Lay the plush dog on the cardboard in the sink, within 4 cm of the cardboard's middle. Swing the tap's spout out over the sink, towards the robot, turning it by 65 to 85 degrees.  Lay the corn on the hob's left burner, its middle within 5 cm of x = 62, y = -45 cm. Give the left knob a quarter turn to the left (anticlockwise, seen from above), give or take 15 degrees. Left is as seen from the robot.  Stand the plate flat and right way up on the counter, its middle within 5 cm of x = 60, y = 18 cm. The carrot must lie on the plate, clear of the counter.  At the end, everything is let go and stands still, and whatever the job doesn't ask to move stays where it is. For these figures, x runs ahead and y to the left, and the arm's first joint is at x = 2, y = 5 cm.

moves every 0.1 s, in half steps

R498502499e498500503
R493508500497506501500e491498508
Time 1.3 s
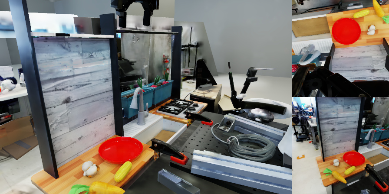C517 R492493386491597522433510427087e606400328

R484518500495512501500e481494521
R471532497492518502500e466492536
R458546497489526503500e451490550
R446560497487532502500e434490563
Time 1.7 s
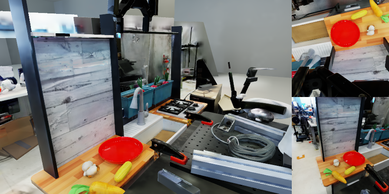C517 R491497386492598520427508432087e603400330

R437572496487538502500e416492574
R432586498487544499500e400498581
R428602498488550497500e388504583
R428616498489554496500e374514582
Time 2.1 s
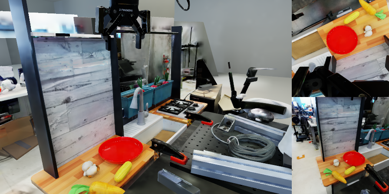C517 R484510384495599513413502451087e591399341

R428630498491556495500e365524579
R433644496492558493500e357536572
R438654495496560491500e352548565
R446662494500562488500e351558555
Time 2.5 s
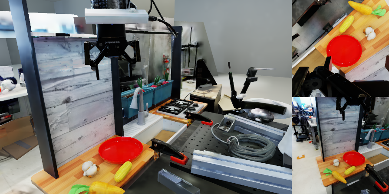C517 R477531382502600509403504478087e573403350

R455666495504562489500e351568543
R463668497507560488500e355578532
R471666497511556488500e364584521
R481662501514552487500e373588512
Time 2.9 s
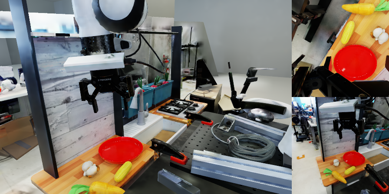C517 R475555380511599508401511508087e554413355

R487654502518548489500e385590503
R494642503518544492500e396588496
R497628505520540493500e411584490
R500612507519534495500e425576487
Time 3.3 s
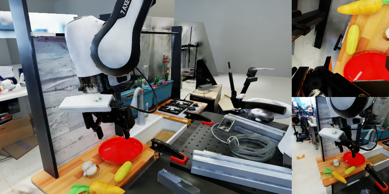C517 R476576378519598511406515530087e540424356

R499592509516528496500e439566486
R497570512515520497500e452552486
R495544513513514498500e468538488
R490522513509508501500e482522492
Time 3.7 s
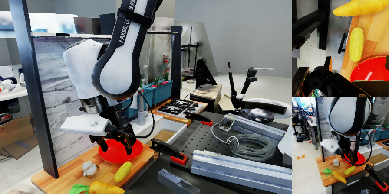C517 R478587379523596513410516541087e533431355

R487508511506504501500
R488500509506502501500
R491498508
R492500507
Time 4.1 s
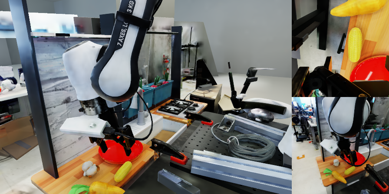C517 R478588379523596514411515542087e533432355

R494500506
R494500506
R495500504
hold
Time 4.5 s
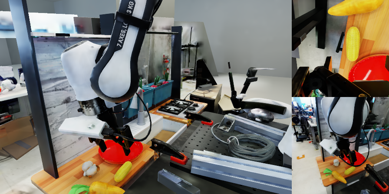C517 R477588380522596516411514543087e532432354

hold
hold
hold
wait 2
R510528506500498500470
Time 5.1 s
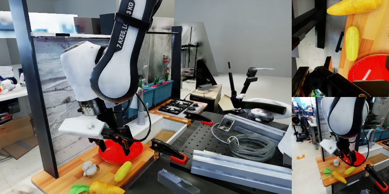C517 R477588380522596516411514542086e532433354

R519556511500498500470
R522576515500500500472
R522592517499500502483
R518600517499500502493
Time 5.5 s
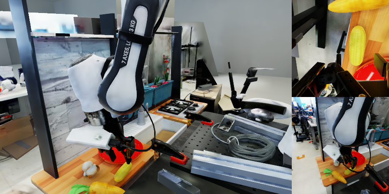C517 R481597382524596517411515542057e529438355

R515602518
R506574513
R498546508
R491520504497500505460
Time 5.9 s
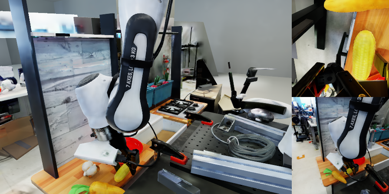C517 R483608384524595517410515542056e524446356

R489504503497500505460
R492498502497500505460
R495498501498500503460
R498498499498500503466
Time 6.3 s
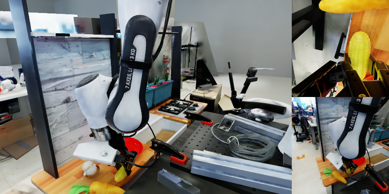C517 R482608384523596517410514542030e524447356

R501498498497502501470
R502498497497502501471
R503498495497500501471
R503498495
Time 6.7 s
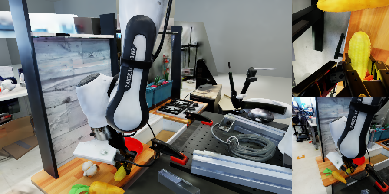C517 R482608384522596516410514542029e524447357

R503498495
R503498495
R503498495
R503458495
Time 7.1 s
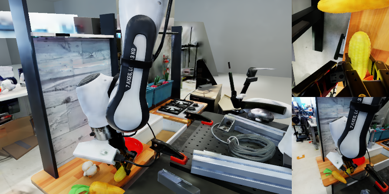C517 R482608384522596516410514542029e525446357

R504418498
R503374499
R505344503
R512372503
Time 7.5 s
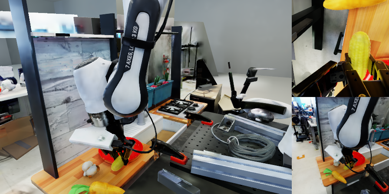C517 R480598384520597516410512542029e529438356

R518412501
R522456499
R519486499
R515498502
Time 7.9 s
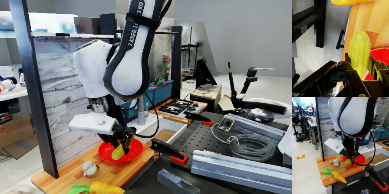C517 R481587383520597516410512542029e534430356

R510498503
R504496505
R501496503
R496496502
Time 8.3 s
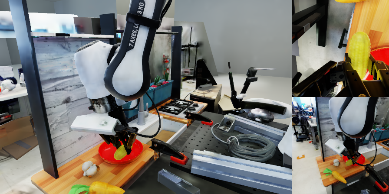C517 R483587384522596516410514541029e534430356

R495496501
R495496501
R496496500
hold
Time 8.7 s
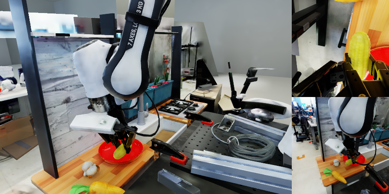C517 R482587384522596516410514541029e534430356

hold
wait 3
R513502526
R525502553502498501490
R534502577
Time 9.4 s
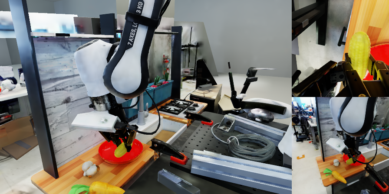C517 R483587386522596516410514541029e535430356

R541502593501496503490
R542502596501496505490
R543502594500494507490
R534502570503494506490
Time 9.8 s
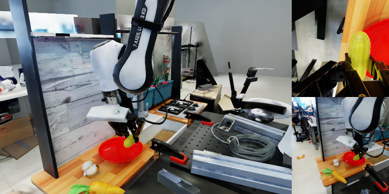C517 R488587400523596516410514542029e536430362

R534502570503492506490
R533500572503490506490
R537500581503490506490
R532500569504492505490
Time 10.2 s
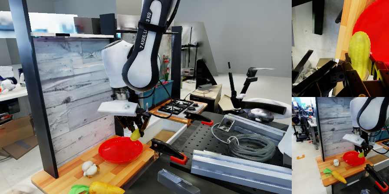C517 R494587412521596516409513540029e538430367

R534502573504492505490
R533502575503492506490
R537504581503490506490
R530504568501492505490
